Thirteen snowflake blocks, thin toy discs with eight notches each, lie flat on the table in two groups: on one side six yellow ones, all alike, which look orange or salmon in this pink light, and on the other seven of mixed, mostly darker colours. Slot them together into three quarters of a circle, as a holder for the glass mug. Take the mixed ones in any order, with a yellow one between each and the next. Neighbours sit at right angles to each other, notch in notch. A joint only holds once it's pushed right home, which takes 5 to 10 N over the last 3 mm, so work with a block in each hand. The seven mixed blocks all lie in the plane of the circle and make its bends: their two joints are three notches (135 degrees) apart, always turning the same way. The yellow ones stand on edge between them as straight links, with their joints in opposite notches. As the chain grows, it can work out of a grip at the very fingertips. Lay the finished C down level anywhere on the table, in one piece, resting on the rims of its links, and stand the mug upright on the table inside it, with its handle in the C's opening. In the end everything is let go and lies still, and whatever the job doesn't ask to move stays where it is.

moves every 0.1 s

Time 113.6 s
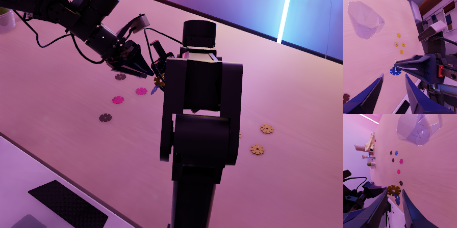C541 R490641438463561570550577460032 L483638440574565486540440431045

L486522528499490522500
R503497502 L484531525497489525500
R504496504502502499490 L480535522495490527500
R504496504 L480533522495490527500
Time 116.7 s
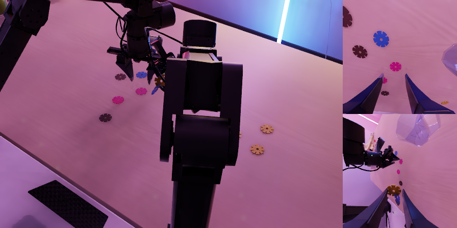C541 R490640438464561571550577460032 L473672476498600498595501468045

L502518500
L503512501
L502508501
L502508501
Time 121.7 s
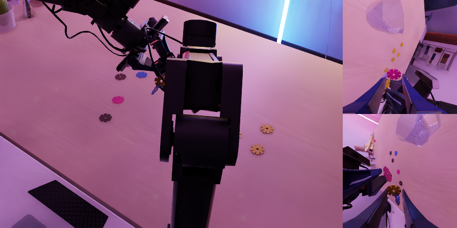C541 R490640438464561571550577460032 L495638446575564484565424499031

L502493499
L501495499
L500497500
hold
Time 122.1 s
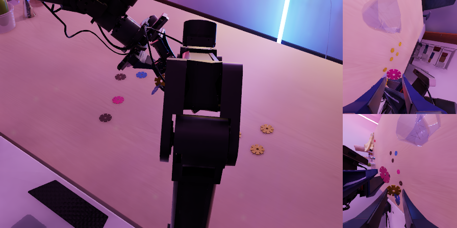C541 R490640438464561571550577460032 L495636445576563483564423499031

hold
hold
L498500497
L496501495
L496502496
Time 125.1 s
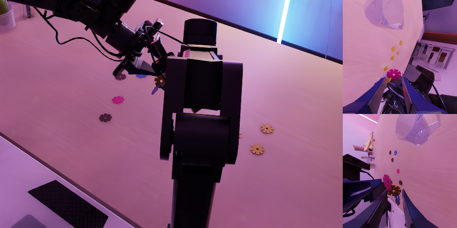C541 R490640438463561570550576459032 L493638442577562484562422499031

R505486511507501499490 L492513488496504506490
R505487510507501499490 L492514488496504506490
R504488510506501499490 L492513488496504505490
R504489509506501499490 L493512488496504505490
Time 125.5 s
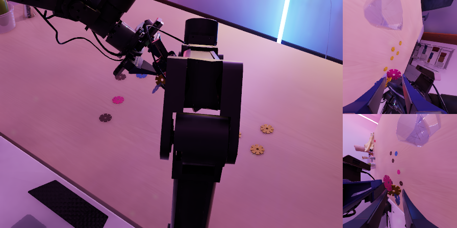C541 R491640438463561571550577460032 L493637443578561485562421499031

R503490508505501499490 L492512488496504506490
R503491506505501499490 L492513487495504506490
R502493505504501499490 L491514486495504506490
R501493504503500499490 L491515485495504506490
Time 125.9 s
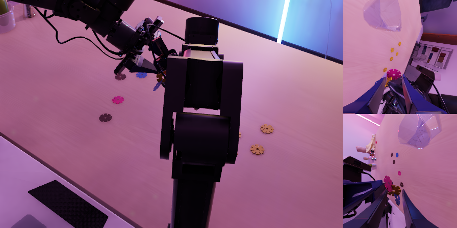C541 R492639439464559572550577461032 L493637443578561486561421498031

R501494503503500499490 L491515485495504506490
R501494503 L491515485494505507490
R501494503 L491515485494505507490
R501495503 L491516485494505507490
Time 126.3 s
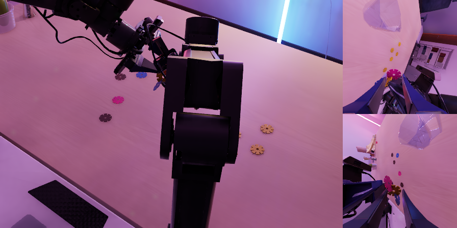C541 R492639440464559572550578462032 L493637443578561486561421498031

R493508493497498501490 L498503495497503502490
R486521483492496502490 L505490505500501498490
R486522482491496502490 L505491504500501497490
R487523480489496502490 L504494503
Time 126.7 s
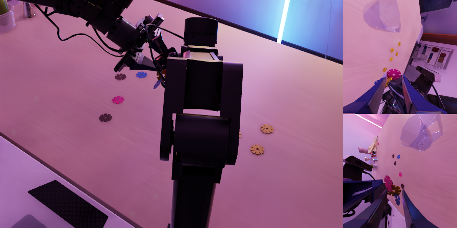C541 R492638440465557574551578464032 L494636444578561486562421499031

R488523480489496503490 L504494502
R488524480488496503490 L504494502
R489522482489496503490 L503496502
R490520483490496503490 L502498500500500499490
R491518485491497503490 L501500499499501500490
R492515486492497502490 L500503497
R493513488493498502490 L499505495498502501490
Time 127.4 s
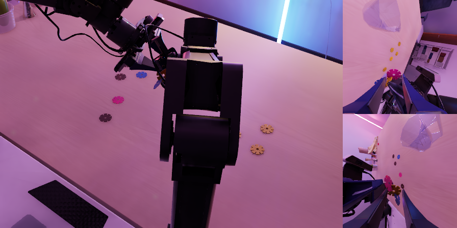C541 R492638440466557574551578464032 L494636444578561485561421499031

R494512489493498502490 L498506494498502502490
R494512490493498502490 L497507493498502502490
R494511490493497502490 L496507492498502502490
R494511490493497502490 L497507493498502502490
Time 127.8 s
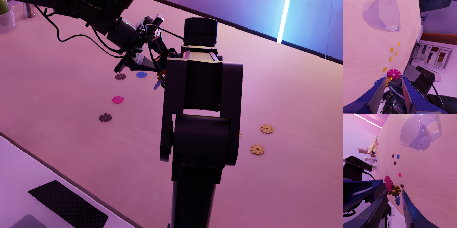C541 R492638440466558574551578463032 L494636444578561485561421499031

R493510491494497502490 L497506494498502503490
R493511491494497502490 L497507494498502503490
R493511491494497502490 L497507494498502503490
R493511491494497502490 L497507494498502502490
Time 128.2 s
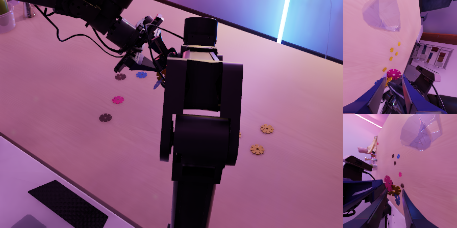C541 R491638440465558574551578463032 L493636444578561485561421499031

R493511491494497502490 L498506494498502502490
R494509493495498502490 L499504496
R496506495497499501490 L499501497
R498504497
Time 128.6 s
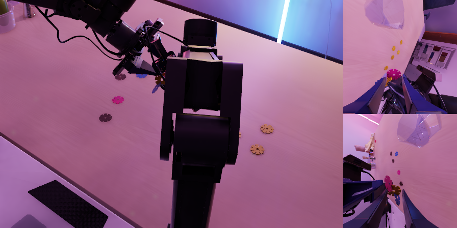C541 R491640438464560571550577461032 L493638442576562483563422499031

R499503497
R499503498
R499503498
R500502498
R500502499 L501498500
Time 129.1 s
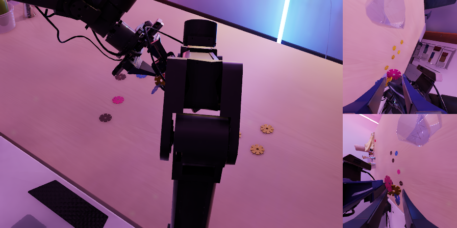C541 R490640438463560571550577461032 L492638442576563482564423499031

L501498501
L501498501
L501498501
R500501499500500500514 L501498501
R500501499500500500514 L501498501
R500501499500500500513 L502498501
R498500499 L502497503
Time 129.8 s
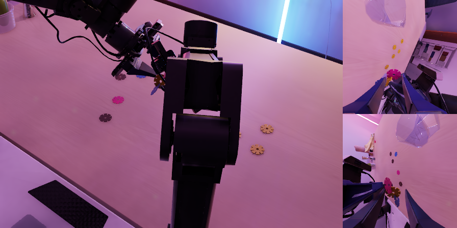C541 R491640438464560571550577460043 L492638441576563481564423499031

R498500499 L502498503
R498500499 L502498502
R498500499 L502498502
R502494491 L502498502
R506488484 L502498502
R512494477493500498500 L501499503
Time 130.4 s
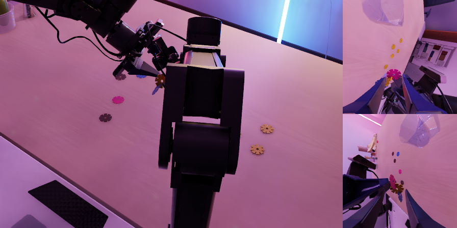C541 R492636436463559572550578462044 L493638441576562481563422499031

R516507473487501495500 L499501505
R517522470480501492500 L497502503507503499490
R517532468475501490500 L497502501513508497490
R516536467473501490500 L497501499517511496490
